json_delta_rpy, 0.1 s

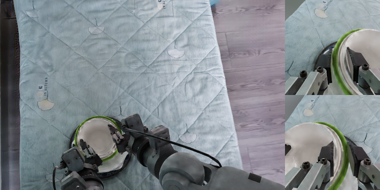R 492 71 95, 61 45 -65, 40 -89 -24, 22. L 451 167 96, 75 16 -65, 39 -89 24, 20. Camera 153 34 1208, 35 -4 -94, -12 -99 0

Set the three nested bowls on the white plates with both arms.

{"right": {"position": {"x": 0.5, "y": -0.2, "z": 0.2}, "grip": 0.00}, "left": {"position": {"x": 1.0, "y": -0.3, "z": 0.3}, "grip": 0.00}}
